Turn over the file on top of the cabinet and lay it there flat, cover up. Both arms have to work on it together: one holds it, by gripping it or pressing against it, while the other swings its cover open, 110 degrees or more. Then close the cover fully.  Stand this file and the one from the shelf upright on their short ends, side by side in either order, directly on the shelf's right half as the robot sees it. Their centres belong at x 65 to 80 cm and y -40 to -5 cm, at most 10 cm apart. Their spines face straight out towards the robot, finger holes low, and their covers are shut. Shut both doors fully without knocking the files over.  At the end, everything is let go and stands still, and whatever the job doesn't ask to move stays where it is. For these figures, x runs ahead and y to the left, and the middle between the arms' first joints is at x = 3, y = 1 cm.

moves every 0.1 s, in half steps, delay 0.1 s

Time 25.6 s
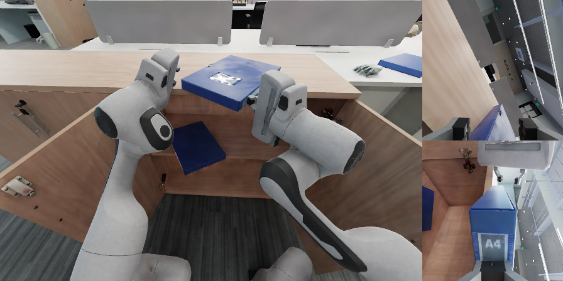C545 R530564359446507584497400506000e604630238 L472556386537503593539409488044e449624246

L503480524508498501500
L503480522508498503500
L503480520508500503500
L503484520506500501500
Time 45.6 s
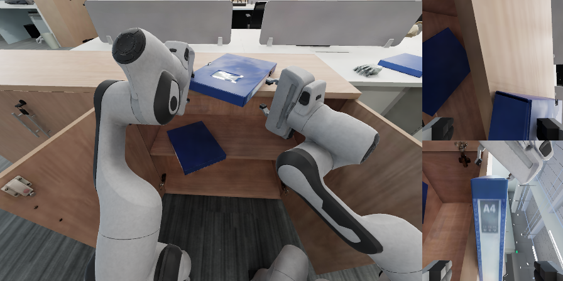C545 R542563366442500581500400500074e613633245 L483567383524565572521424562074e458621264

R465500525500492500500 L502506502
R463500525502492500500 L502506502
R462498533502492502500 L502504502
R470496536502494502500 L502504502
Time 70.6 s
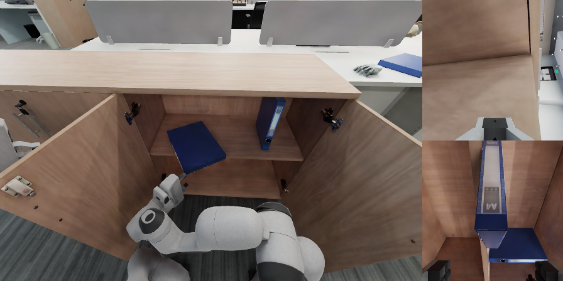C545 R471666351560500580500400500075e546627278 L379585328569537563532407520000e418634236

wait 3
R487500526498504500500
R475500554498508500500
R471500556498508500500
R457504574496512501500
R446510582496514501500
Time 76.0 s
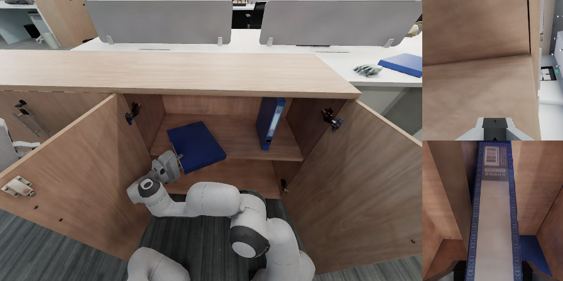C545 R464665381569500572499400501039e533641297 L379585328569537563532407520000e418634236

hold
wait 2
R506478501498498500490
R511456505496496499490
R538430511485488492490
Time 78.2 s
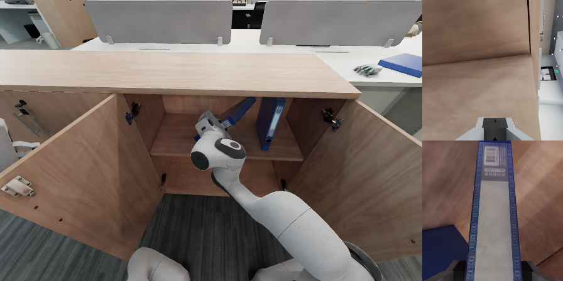C545 R516618396530525592434436539039e570621255 L379585328569537563532407520000e418634236

R561450522479466460490
R565454522481466460490
R567456521483464460490
R544466514490472473490
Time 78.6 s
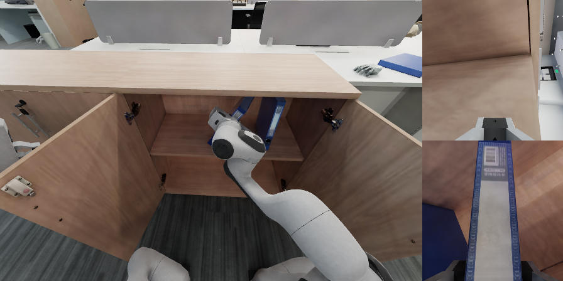C545 R528612400522530593417456534039e574621254 L379585328569537563532407520000e418634236

R548470512493474475490
R552476511492474473490
R546478510493474475490
R558480513492474473490
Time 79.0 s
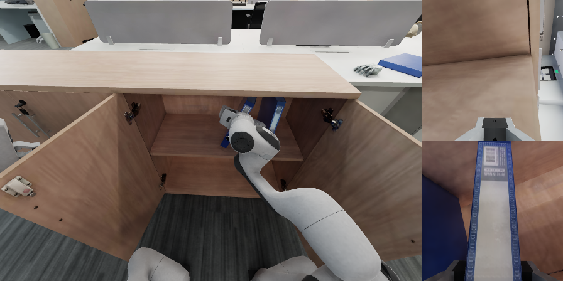C545 R538609403516532593408471526039e578621253 L379585328569537563532407520000e418634236

R566480514494472471490
R558482511494474472490
R558484511497474474490
R552486509499474474490
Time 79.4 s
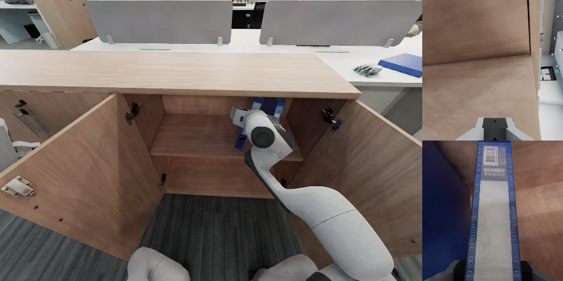C545 R550608405512534593403486518039e582622253 L379585328569537563532407520000e418634236

R546486510499476476490
R527488507500480484490
R513492504501484490490
R500494502501486492490
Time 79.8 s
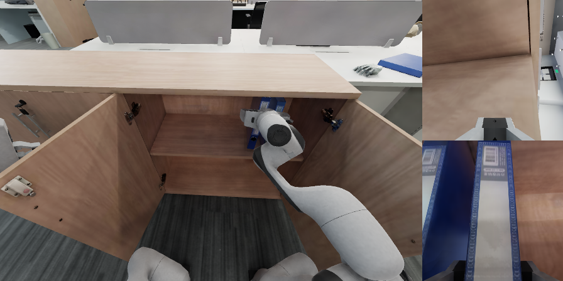C545 R560608406509535593401498510039e586622253 L379585328569537563532407520000e418634236

R494504501501488494490
R492508501502490498490
R490508501502490500490
R492506501504492499490
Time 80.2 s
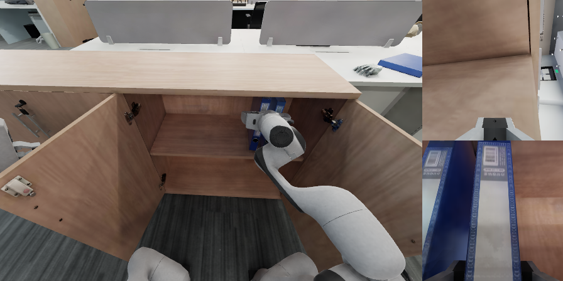C545 R560611407507536593400500508039e587622253 L379585328569537563532407520000e418634236

R492504501504494499490
R492506501504494497490
R492510501502494498490
R492516501
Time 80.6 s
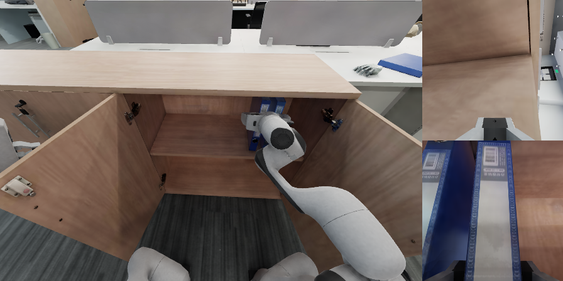C545 R560612406506535593400499507039e587622252 L379585328569537563532407520000e418634236

R492514503
R490514503
R491512505
R491512505
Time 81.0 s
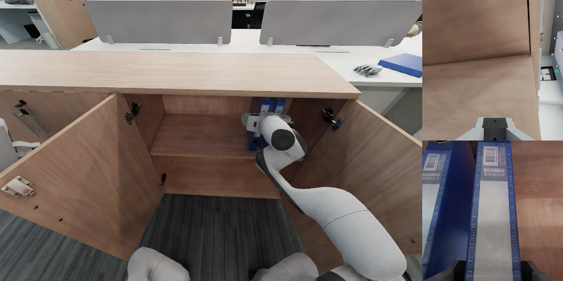C545 R560612406505535594400499506039e587622252 L379585328569537563532407520000e418634236

R491512505
R491512505
R493510505
R495508505
R495508505
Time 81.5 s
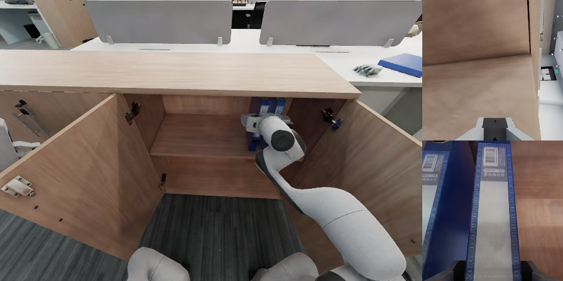C545 R560613406505534594400500505039e587622252 L379585328569537563532407520000e418634236

R497508504
R497508504
R497508504
R497508504
R498504502
R502500500
R502500500500500500520
R502500500500500500520
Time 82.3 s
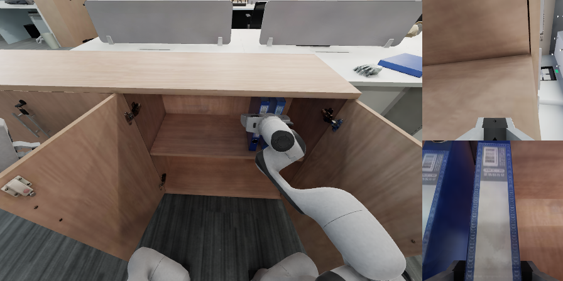C545 R559613406504534594400500505039e587622252 L379585328569537563532407520000e418634236

R500500500500500500520
R502494500
R502486500
R504482499
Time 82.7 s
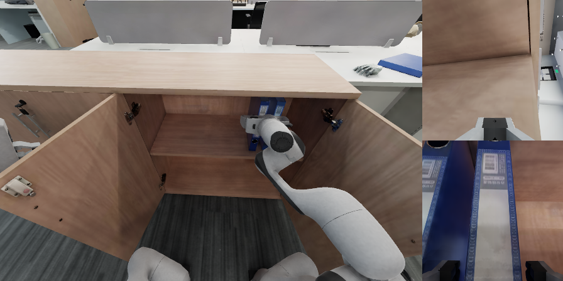C545 R559615406504535594400500504059e587622252 L379585328569537563532407520000e418634236

R504482499
R502484486
R500486470
R498490456
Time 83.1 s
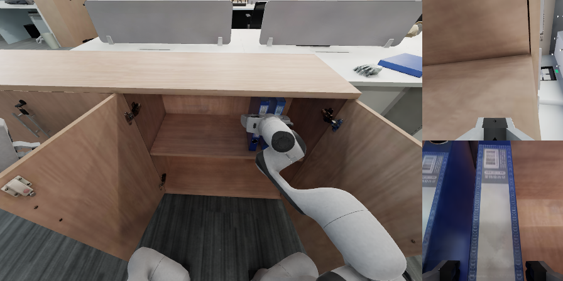C545 R559613406504534594400500504059e588623251 L379585328569537563532407520000e418634236

R499496444
R496500426
R495502412
R493502400
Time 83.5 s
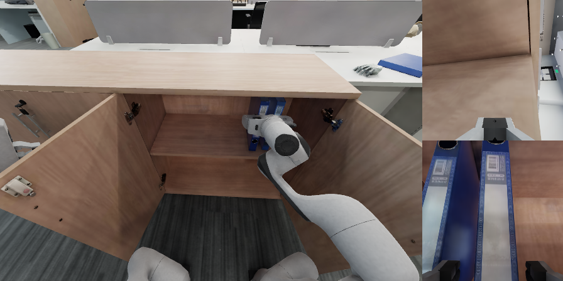C545 R559610400503532595400500503059e590624246 L379585328569537563532407520000e418634236

R494500392
R497502400497520506460
R501504411499536510460
R504504423502548514460
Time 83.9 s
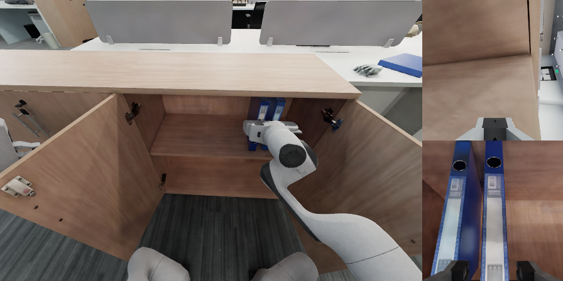C545 R559607385507533594400497509020e593628235 L379585328569537563532407520000e418634236

R505504433502554514480
R510504438502556516500
R512502440504558516500
R517492441504558516500
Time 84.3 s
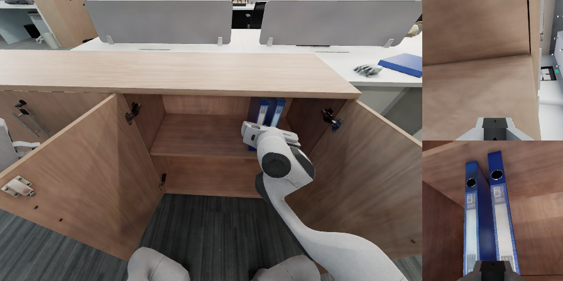C545 R559607376525534591405490530000e588630228 L379585328569537563532407520000e418634236

R521484443504556518500
R529468446505554520500
R534460449505552524500
R542452454504548528500
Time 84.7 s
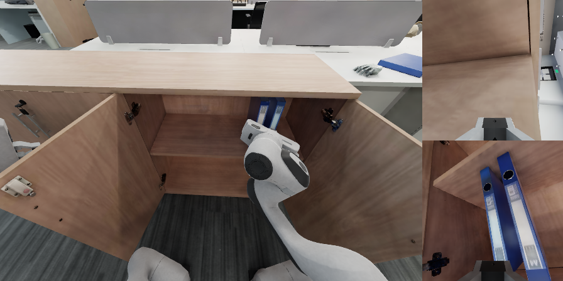C545 R562603367546534582418481554000e583631224 L379585328569537563532407520000e418634236

R547446458502544532500
R554438463503540536500
R558430468503538538500
R565420475501536542500
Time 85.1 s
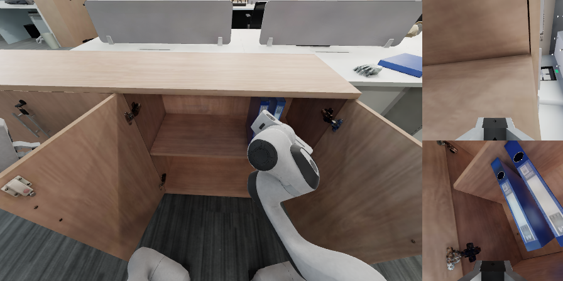C545 R572594359557539572435468569000e580631223 L379585328569537563532407520000e418634236

R573412484502534544500
R580404494502530548500
R585398501503526550500
R589400504504522550500
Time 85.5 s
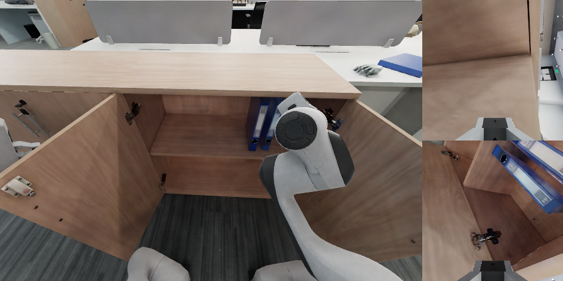C545 R585580352560548564454454576000e578629227 L379585328569537563532407520000e418634236

R592400506504518548500
R596406508508512545500
R598408507508506543500
R588422511509500535500
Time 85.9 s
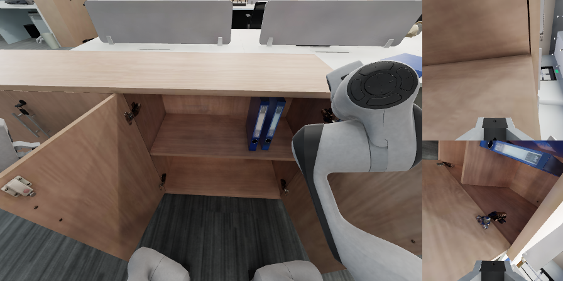C545 R603565349554557562474441576000e579625237 L379585328569537563532407520000e418634236

R576434512508496529500
R564444514509492525500
R534462516505492520500
R536464515506490517500
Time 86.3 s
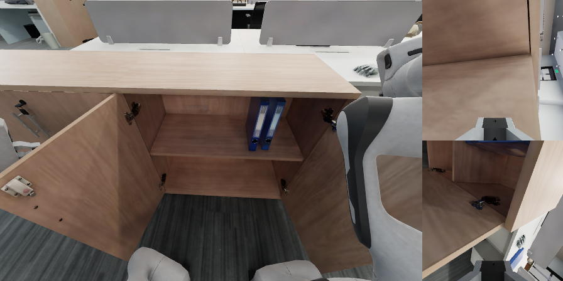C545 R619555347546559566485432572000e581623246 L379585328569537563532407520000e418634236

R540464515508488517500
R554460511510486517500
R542468511508488513500
R543470508510486513500
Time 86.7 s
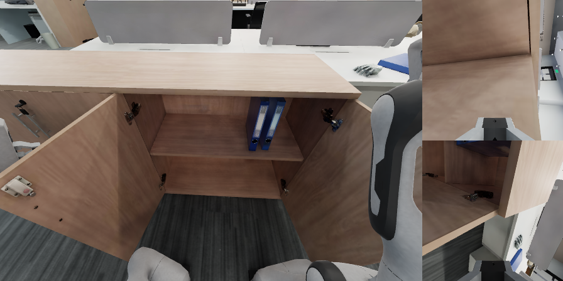C545 R629550346538559571489426567000e584622252 L379585328569537563532407520000e418634236

R543472506512482515500
R545474504512482513500
R552482493514478514500
R551490485514474514500
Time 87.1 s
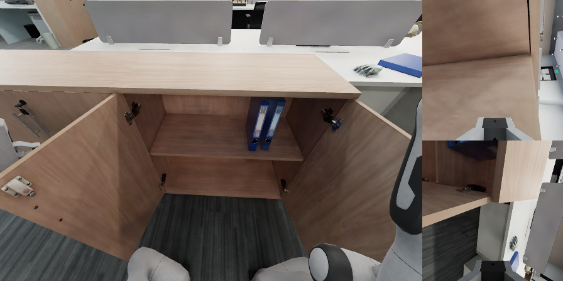C545 R640547345528556578491420560000e589622258 L379585328569537563532407520000e418634236

R529494488509478511500
R523510477508474511500
R516520470510468513500
R503520475508470511500
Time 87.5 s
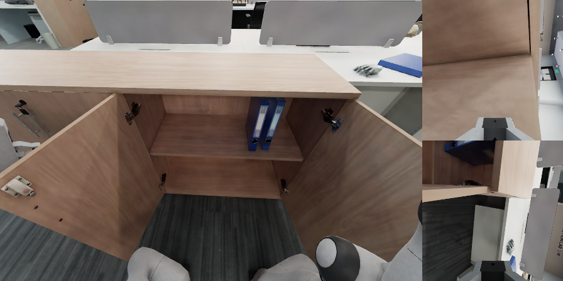C545 R650547341517552583492416554000e594623259 L379585328569537563532407520000e418634236

R503538463508464515500
R502554455508458517500
R496558456508456515500
R486564451508454515500
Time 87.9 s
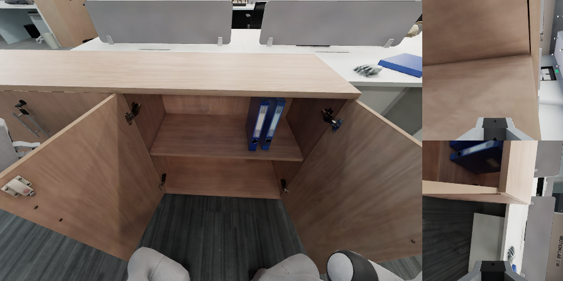C545 R655553335506551586492414551000e598625251 L379585328569537563532407520000e418634236

R477568447508454513500
R471572445508452513500
R466556456508460511500
R466556452508462511500
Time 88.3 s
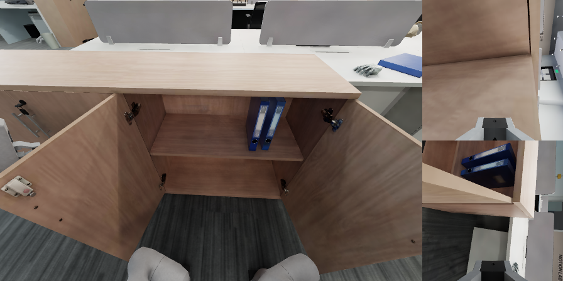C545 R659563327488549586490413548000e603630238 L379585328569537563532407520000e418634236

R463558448507460509500
R465562446507460509500
R466552452507464507500
R466544454509466509500
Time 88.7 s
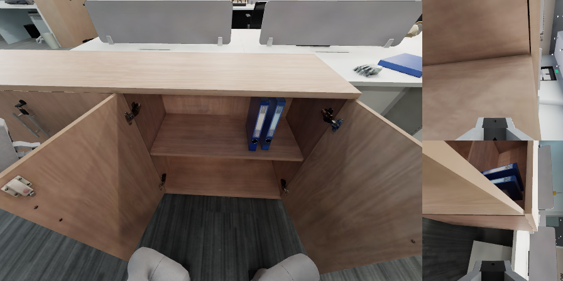C545 R659573320473547584488412545000e607635229 L379585328569537563532407520000e418634236

R464536458509470507500
R463530464507472507500
R464524468507474505500
R466518472506476503500
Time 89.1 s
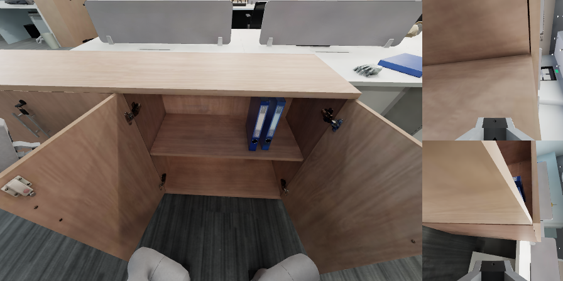C545 R659580315463544582487411543000e609640223 L379585328569537563532407520000e418634236

R469512476506478503500
R469508478506482503500
R471506480506482503500
R473506479506484503500
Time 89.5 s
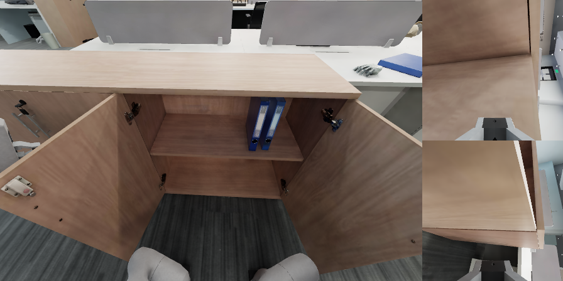C545 R659583312458543580486410542000e611643220 L379585328569537563532407520000e418634236

R473506479506482503500
R474502483506484501500
R474498485506486501500
R474494489506488501500
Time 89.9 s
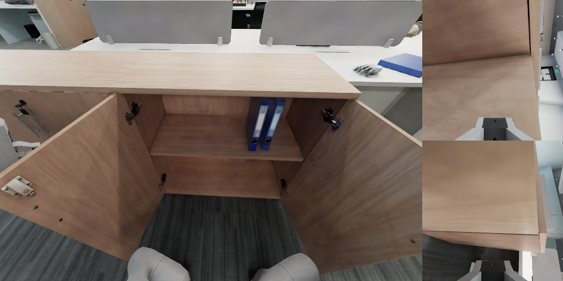C545 R659586311455542578486410541000e612645219 L379585328569537563532407520000e418634236

R475492491506490501500
R475492491506490499500
R475490491506490499500
R477492491504492499500
